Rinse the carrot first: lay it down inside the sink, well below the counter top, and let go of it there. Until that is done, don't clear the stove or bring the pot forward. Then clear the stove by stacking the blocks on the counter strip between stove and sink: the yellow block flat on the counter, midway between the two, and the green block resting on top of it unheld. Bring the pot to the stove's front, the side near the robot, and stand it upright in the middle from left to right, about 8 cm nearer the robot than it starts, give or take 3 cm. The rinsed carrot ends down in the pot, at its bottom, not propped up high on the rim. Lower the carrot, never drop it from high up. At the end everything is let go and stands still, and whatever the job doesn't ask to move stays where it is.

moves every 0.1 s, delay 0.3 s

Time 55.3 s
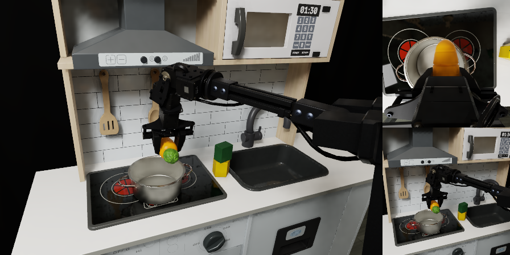C523 R487565367490596527405498469035

R497525500
R498522500
R499521500
R500520500
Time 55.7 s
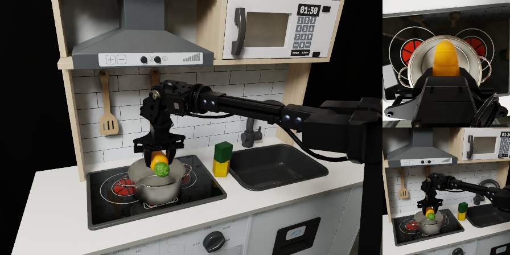C523 R485573366490596526405499469035

R500518500
R499514500
R499513501
R499514501
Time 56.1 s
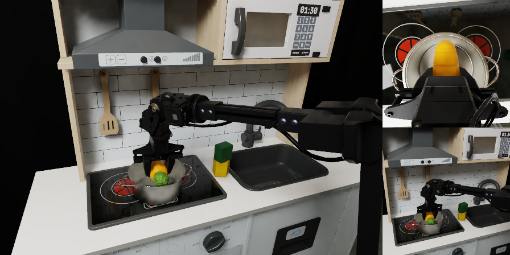C523 R485577366490596527405499469035

R500516500
R500515500
R500512500
R500509500
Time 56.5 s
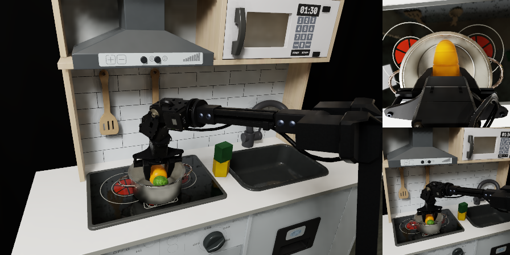C523 R484580366490596527405499469035

R500508500
R500507501
R500507501
R499507500
